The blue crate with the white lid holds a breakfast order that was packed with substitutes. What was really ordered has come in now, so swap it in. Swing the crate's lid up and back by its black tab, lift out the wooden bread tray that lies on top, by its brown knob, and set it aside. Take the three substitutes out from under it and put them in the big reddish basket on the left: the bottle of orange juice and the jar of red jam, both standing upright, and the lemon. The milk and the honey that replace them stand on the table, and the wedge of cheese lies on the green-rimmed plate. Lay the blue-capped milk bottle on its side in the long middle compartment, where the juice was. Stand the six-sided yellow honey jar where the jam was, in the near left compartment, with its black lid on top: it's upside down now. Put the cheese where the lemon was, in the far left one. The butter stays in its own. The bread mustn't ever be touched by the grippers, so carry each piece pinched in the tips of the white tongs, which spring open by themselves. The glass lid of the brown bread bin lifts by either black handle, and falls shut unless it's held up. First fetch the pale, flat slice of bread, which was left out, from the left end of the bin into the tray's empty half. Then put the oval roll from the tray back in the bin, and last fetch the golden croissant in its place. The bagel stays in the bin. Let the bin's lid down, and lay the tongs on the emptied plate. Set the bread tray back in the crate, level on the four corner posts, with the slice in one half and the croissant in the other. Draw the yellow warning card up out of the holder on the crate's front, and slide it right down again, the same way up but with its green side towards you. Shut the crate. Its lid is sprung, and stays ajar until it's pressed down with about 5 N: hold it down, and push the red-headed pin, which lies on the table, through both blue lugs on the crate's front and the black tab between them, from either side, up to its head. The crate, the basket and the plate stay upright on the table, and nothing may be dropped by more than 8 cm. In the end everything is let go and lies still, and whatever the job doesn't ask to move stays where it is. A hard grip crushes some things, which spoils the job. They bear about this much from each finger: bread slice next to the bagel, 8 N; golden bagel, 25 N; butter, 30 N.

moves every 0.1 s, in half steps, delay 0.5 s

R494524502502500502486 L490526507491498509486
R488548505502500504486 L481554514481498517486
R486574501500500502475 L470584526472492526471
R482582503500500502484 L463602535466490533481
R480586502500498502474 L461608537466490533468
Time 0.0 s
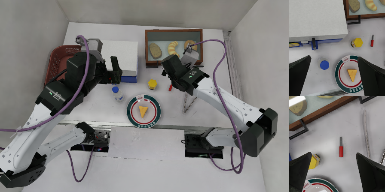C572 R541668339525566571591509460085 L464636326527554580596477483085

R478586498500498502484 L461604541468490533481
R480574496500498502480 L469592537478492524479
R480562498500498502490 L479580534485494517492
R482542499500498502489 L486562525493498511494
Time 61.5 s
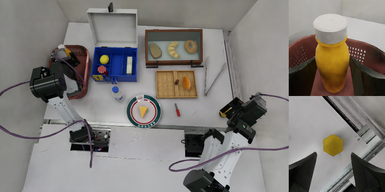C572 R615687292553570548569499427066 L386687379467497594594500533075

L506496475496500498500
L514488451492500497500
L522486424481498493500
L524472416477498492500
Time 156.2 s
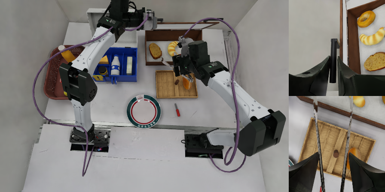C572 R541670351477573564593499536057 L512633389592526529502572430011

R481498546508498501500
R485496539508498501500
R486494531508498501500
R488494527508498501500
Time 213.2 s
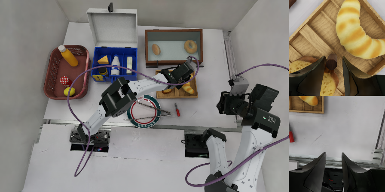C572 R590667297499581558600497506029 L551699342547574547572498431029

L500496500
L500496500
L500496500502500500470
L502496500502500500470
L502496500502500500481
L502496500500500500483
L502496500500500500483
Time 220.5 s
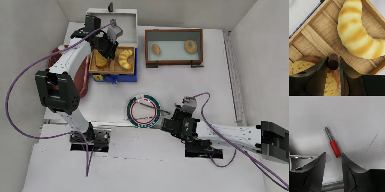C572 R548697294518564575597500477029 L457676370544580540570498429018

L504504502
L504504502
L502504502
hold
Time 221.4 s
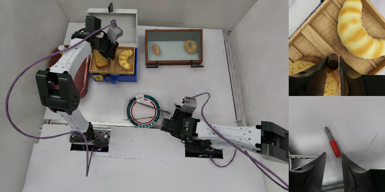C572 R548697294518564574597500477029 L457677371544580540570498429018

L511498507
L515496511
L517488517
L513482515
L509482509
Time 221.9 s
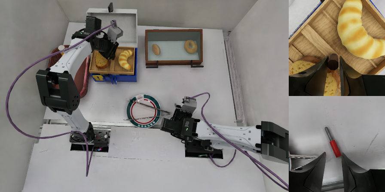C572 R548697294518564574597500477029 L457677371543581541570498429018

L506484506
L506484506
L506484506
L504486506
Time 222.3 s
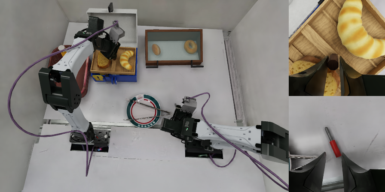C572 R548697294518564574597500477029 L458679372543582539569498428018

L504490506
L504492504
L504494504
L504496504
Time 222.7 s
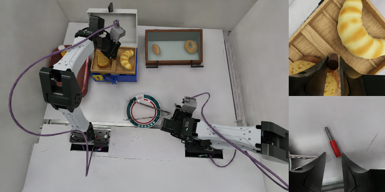C572 R548697294518564574597500477029 L459678372542582539570498428018

L502496504
L502496504
L502496504
L502496504
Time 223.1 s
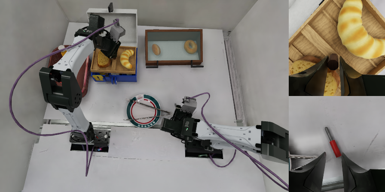C572 R548697294518564574597500477029 L459677372542582539570498429018

L502496504
L502496504
L502496504
L502496504
L505498510508502495490
L507500515513502493490
L505506514515502491490
L505512514517502489490
L505514512517502491490
L505516510515502493490
L503516508515502493490
L500520506514502495490
L498522500510502495490
L496522496508502497490
L498518496506502498490
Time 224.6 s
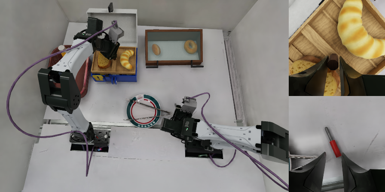C572 R548697294518564574597500477029 L458680372546579542570497429018

L498516496
L500516496
L500516496
L500516496
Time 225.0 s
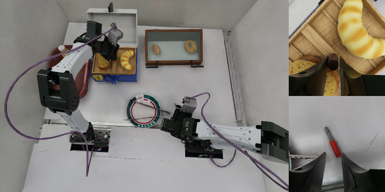C572 R548697294518564574597500477029 L458681372547577544570498429018

L500514496
L500514496
L500514496
L500514496
L500514496
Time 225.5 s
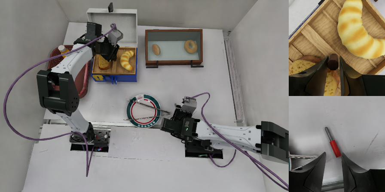C572 R548697294518564574597500477029 L458682371547576545570499429018

L500514496
L500514496
L500514496
L500514496
L500506498
L498500500
L498500500500502500514
L498500500500502500514
L498500500500502500513
L491510489494500504500
L484518479488498507500
L484520477487496507500
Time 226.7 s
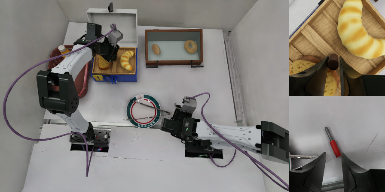C572 R548697294518564574597500477029 L459681372548574546570499428024

L484520477487496507500
L481502459479500510500
L478482446473502512500
L469458442476512522500
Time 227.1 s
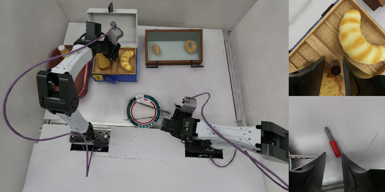C572 R548697294518564574597500477029 L460679374551571549569501427031

L461444441482524529500
L451462438485534537500
L445484434485540541500
L442506430481542546494
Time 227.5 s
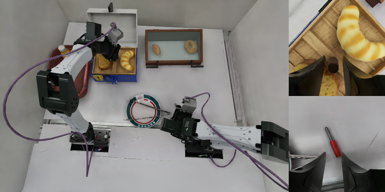C572 R548697294518564574597500477029 L459678371550575543568497427031

L442514430479542546494
L443516434479542546493
L443520436477542546500
L445526436476542548500
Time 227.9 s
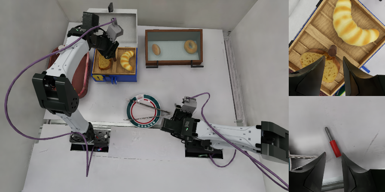C572 R548697294518564574597500477029 L455669366545583535557504418030

L447526438476544548500
L449528438476544548495
L451526438474544548495
L455524441476544548494
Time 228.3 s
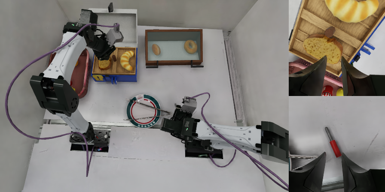C572 R548697294518564574597500477029 L449667360534591525540510409023

L456522445477544546500
L458532449481540542500
L458542451483536535500
L464554449482524527500
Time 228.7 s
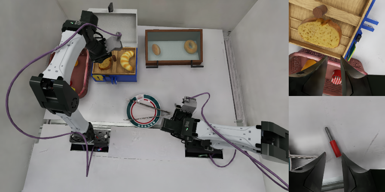C572 R548697294518564574597500477029 L442668354519597515520511403018

L473552458489516517500
L480540469493508511500
L484534473494506506500
L486526475494504506500
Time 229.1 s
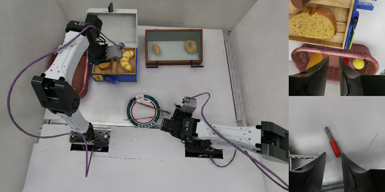C572 R548697294518564574597500477029 L438671350507599508504508400016

L486524471492504507500
L486516471490504507500
L488510475492504507500
L488508475492502507500
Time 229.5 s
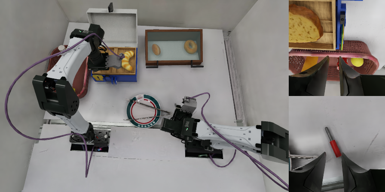C572 R548697294518564574597500477029 L436677347502600504499504400016

L488508475492502507500
L488508475492502507500
L488508475490502507500
L488506477492502507500
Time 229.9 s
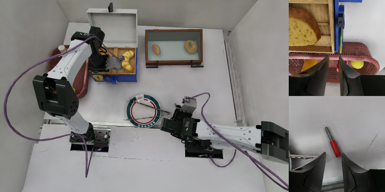C572 R548697294518564574597500477029 L436679346502600504498504400016

L493504483494502504500
L495504486
L497500492
L500500496
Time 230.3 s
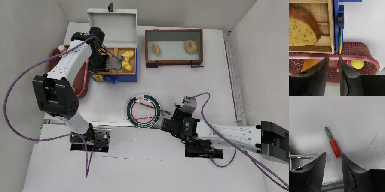C572 R548697294518564574597500477029 L435679345501600503498503400016

hold
hold
hold
hold
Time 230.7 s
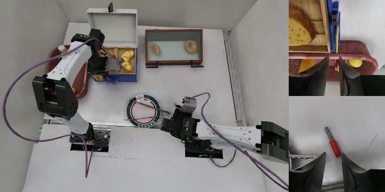C572 R548697294518564574597500477029 L434680344500600502497502400016

hold
hold
L505512508502498500500
L507526513504496500500
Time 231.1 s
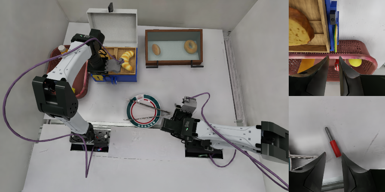C572 R548697294518564574597500477029 L434680343499600501497501400016

L507538512504496500500
L505550510502494500500
L505548508502494500500
L507544510502494500500
L507538508500494500500
L506534504
L506528504
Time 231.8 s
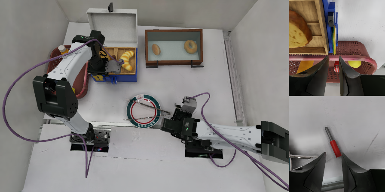C572 R548697294518564574597500477029 L434684342499600500497500400016

L504526504
L504520506
L505518508
L504518506
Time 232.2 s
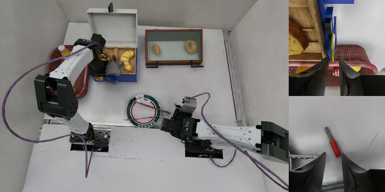C572 R548697294518564574597500477029 L434687342499600501498501400016

L504518506
L504518504
L504516502
L502508502
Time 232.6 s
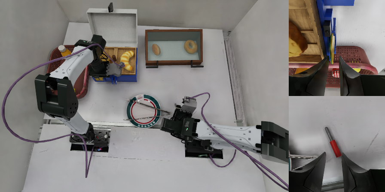C572 R548697294518564574597500477029 L434687342499600501498501400016

hold
hold
hold
L500498500498500500494
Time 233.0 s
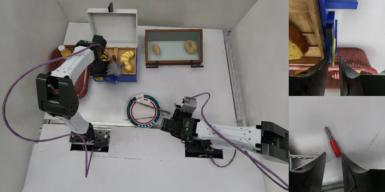C572 R548697294518564574597500477029 L435689343499600500500500400016

L500498500498500500494
L500498500498500500492
L500496502500500500493
L500494504502500500495
L500494502
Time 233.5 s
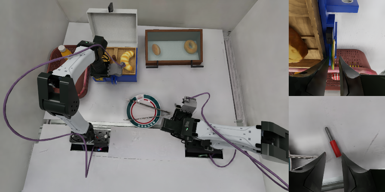C572 R548697294518564574597500477029 L435690343499600500500500400013

L500494502
L500494502
L499480492496500500504
L497468484494500500500
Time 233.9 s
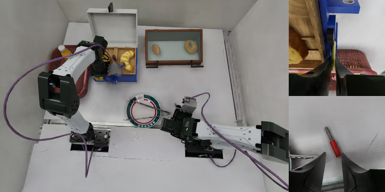C572 R548697294518564574597500477029 L435690343499600500500500400004

L497456482492500501500
L494452478492500501500
L496436478494492500500
L496424478496484500500
L498434478498458500500
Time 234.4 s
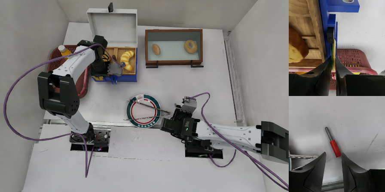C572 R548697294518564574597500477029 L435688343499600500500500400004

L498448480500432500500
L500468478500410500500
L500478476500396500500
L500486480498392500500
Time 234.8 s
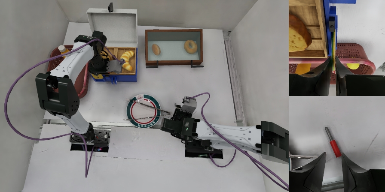C572 R548697294518564574597500477029 L435679343499600499503499400004

L497490484498390500500
L493492488498388500500
L491492489498388500500
L491492491500388500500
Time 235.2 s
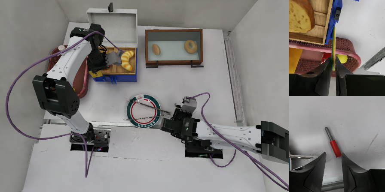C572 R548697294518564574597500477029 L436673342499600500534501406004

L491494493500388500500
L492496497500388500500
L492496501500388498500
L492498505502390498500
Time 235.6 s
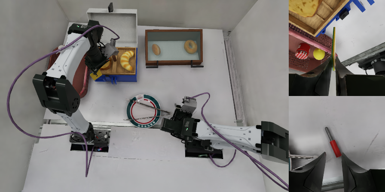C572 R548697294518564574597500477029 L436671340499600499579500439004

L492500505502390500500
L492502507502390500500
L493502509502388500500
L491504509502388498500
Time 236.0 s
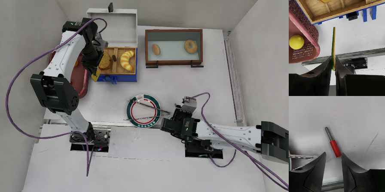C572 R548697294518564574597500477029 L435670339499600499598501479004

L491506509504388498500
L491508509504388498500
L490510507504388498500
L491506509506388498500
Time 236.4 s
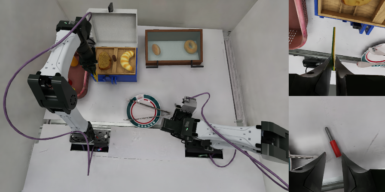C572 R548697294518564574597500477029 L434670340499600499596501529004

L491502513510390499500
L491500511510398499500
L493502511510408499500
L491502509508426499500
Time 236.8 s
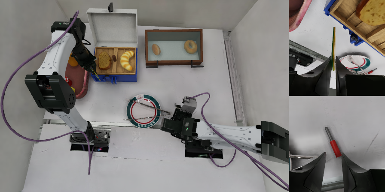C572 R548697294518564574597500477029 L433672341500600496569503573004

L490504505508442499500
L490504507508458499500
L492506505508470499500
L492510507508480499500
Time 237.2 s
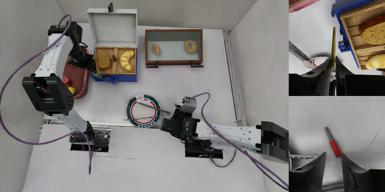C572 R548697294518564574597500477029 L433673341500600497528503596004

L490516505508488499500
L492516501506492500500
L492512497504496498500
L492506497504496498500
